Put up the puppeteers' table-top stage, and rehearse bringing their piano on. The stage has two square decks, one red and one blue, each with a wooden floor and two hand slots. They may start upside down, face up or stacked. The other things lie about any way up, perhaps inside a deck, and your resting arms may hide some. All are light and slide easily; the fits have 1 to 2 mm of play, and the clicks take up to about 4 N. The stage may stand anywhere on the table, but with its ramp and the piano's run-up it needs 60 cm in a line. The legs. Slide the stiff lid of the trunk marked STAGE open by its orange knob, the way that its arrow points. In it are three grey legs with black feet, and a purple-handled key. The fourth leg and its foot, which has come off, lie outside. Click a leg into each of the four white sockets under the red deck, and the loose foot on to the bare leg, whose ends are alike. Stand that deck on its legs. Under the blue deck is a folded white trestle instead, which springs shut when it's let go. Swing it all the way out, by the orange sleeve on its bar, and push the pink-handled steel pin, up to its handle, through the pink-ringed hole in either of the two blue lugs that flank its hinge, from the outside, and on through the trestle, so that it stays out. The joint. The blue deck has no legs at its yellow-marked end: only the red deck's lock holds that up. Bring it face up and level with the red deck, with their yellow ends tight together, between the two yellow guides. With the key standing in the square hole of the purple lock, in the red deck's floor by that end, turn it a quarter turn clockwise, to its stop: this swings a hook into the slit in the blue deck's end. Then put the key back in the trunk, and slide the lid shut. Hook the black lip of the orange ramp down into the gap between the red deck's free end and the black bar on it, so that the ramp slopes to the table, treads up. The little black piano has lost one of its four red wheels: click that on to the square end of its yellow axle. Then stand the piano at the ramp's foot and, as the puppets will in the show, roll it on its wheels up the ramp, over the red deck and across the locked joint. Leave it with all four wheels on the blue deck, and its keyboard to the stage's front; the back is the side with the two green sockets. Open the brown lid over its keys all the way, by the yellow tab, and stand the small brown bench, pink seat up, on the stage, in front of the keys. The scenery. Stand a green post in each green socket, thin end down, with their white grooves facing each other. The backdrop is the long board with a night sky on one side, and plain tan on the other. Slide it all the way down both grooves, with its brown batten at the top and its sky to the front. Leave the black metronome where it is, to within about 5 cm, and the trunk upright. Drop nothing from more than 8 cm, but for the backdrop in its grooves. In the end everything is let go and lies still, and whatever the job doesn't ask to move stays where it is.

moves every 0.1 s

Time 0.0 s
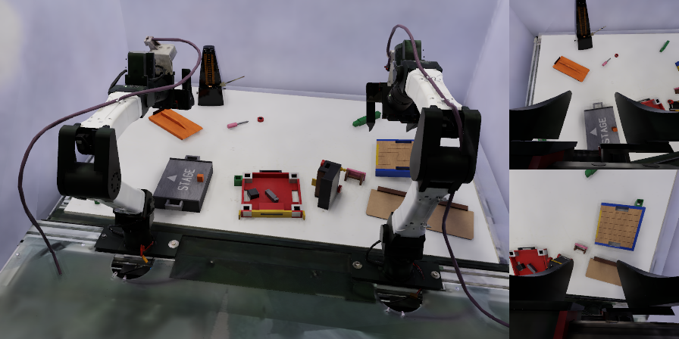C540 R587672496502578563600502494091 L447664517528538588596492473090

R499500500502494501460 L502507503494500500476
R498500500504488503460 L504515505488500501476
R491501500506481504460 L506523507481499501483
R485498501509477506482 L508522508478499502500
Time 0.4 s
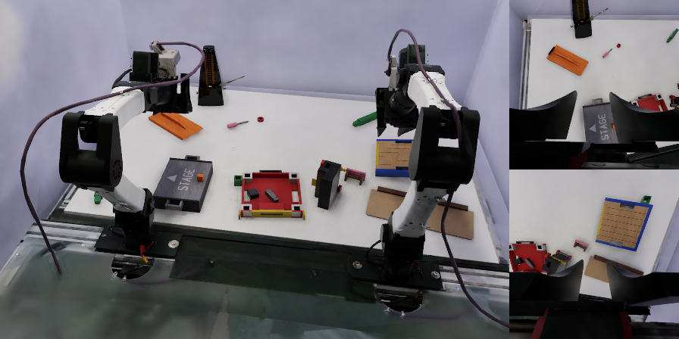C540 R588675495497579561600504499048 L448671518528548583596490473067

R469495503513473506487 L508519507479498502500
R457495503515472507500 L507519505479497502500
R461494504514477505500 L504515501483497502500
R457494505513479505500 L504512500485497502500
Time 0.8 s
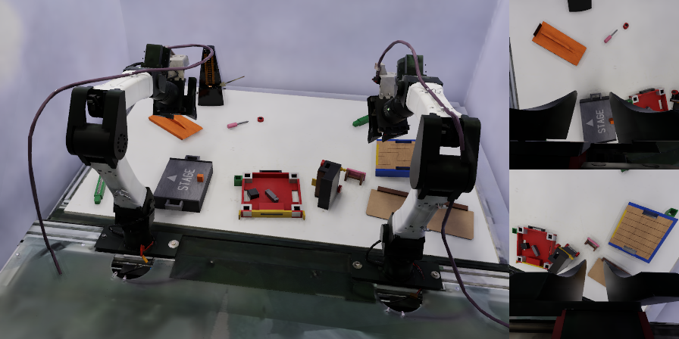C540 R578679493477575562597510523035 L450680520526568569596487477067

R455493506512482505500 L503510499486497502500
R450496504512482505500 L505510501485498502500
R462494504510487504500 L504506501489498502500
R463494504510489505500 L504508499488498502500
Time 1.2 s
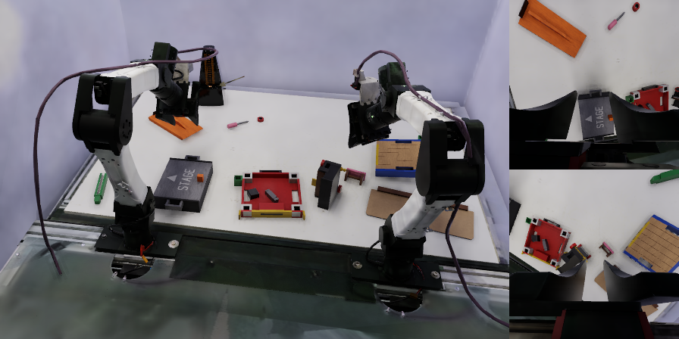C540 R565681492465571561591511539035 L451685520523578558597487480067

R462493505511490506500 L504509498488498503500
R454497503510489506500 L505510499486498503500
R463494503509492505500 L504507500489498503500
R464493505509493505500 L503508497488498503500
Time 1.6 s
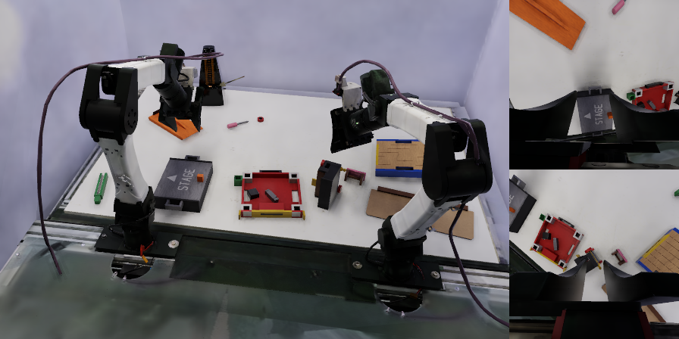C540 R554684490456568558585513550035 L452690519520586547598488482067

R464494507509494505500 L503508496488498504500
R458498505509493505500 L504510497486498504500
R466497505508495505500 L504508497488498503500
R467499507507496505500 L503509495487498504500
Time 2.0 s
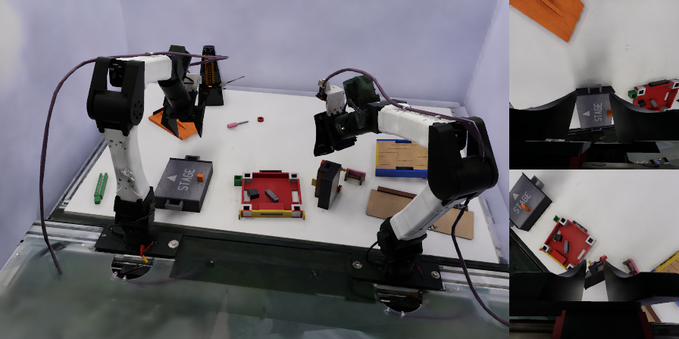C540 R543685488449565556580513558035 L452694519517591537598489483067

R465500508507496505500 L503508494487498505500
R456502506508494505500 L504510494486498506500
R464501505507495504500 L503507494488498505500
R465499506507496505500 L501508492487498505500
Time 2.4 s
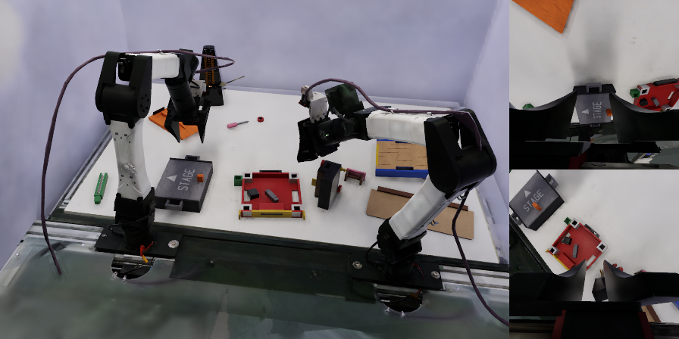C540 R532688487443563553575514565035 L454698518512596525598491485067

R463497508508496506500 L501507492487498506500
R455500507508494506500 L502509492485498507500
R463500505507495505500 L502507491488498506500
R464498506507495505500 L501507489487498506500
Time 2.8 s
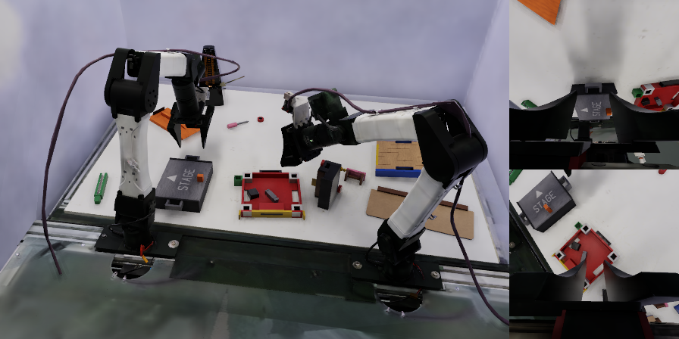C540 R521691486437560550569514571035 L454702517507599514599495486067

R462496507508495506500 L500506488486498507500
R454497506508493507500 L500508489484499508500
R461495505507495506500 L500507490487499507500
R460491507508494508500 L499502489491499505500
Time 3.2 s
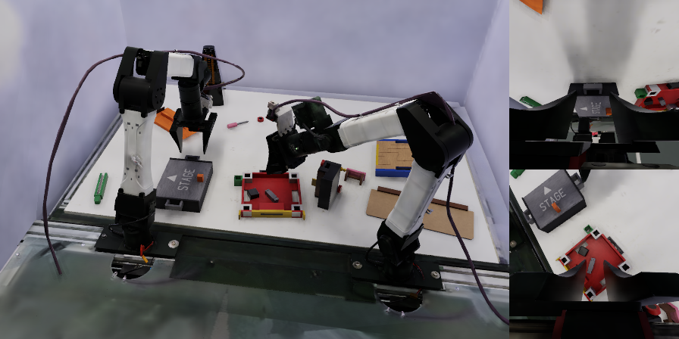C540 R510696484433559545563513576035 L455707514502600500599499486067

R457487509510493509500 L498495492495498503500
R448488508510491510500 L499492496498498502500
R456486508509493509500 L500492498
R454481510511491510500 L500493498
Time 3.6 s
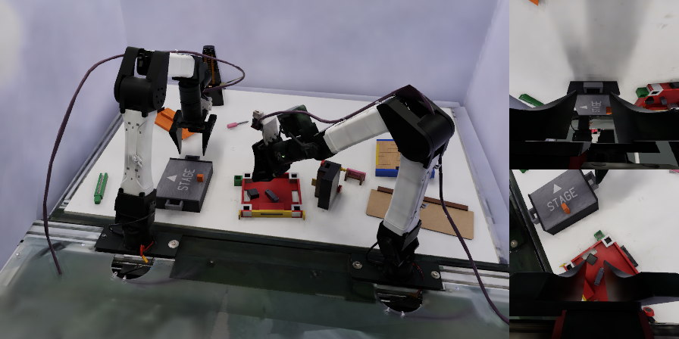C540 R501701483429558540557513581035 L454707514501600498599499487067

R451478511512490511500 L500494498
R442481509512487512500 L500496498
R452482506510488511500 L500498498
R453483504511485511500
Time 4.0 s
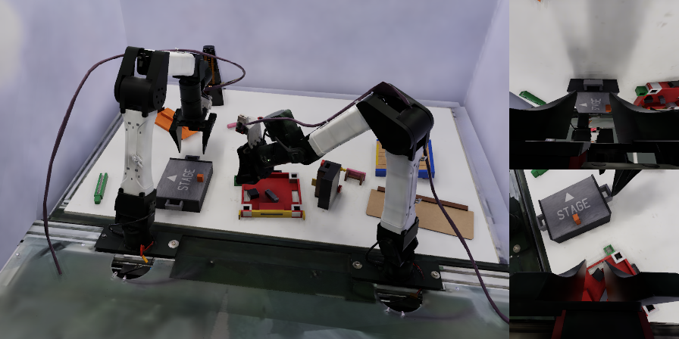C540 R490703483424554536550512586035 L454705513499600498599500488067

R455481505512483512500
R453479506512482513500
R455482504512480513500
R461482504512479513500
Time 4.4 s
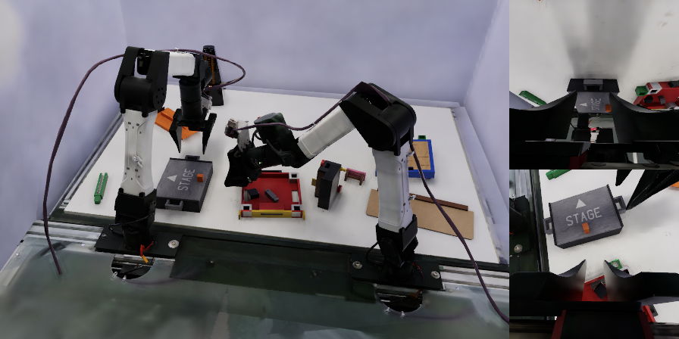C540 R482706483417549528538511592035 L454705513499600497599500488067

R465481505513480512500
R469480505511483511500
R473480504510487510500
R475480505509490510500
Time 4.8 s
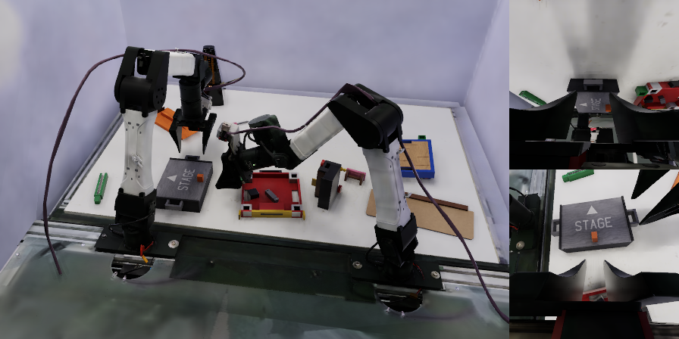C540 R475707483412544517523508597035 L454705513499600497599500488067

R478482505508491509500
R478484506508492508500
R479484506507493508500
R480483506507493508500
